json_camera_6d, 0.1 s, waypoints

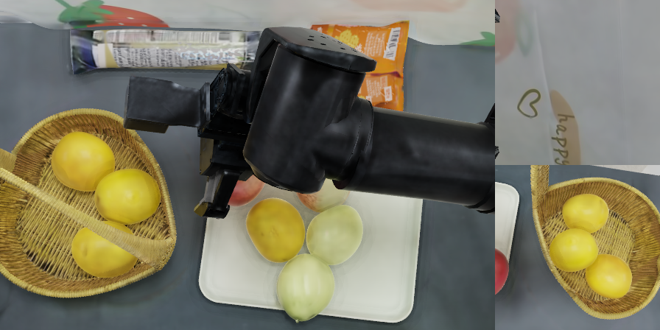R -55 8 773, -36 36 86, 1 -92 39, 107. L -329 -175 673, 26 -86 44, 96 28 -3, 107. Camera 912, 0 -16 -99
{"right": {"position": [-0.055, 0.008, 0.773], "rotation": [-0.933, -0.152, -0.325, 0.013, -0.920, 0.391], "gripper": 0.107}, "left": {"position": [-0.329, -0.175, 0.673], "rotation": [0.101, -0.427, -0.898, 0.959, 0.281, -0.026], "gripper": 0.107}}

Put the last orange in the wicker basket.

{"right": {"position": [-0.013, 0.029, 0.785], "rotation": [-0.952, -0.164, -0.257, 0.058, -0.926, 0.374], "gripper": 0.106}, "left": {"position": [-0.329, -0.175, 0.673], "rotation": [0.101, -0.427, -0.898, 0.959, 0.281, -0.026], "gripper": 0.107}}
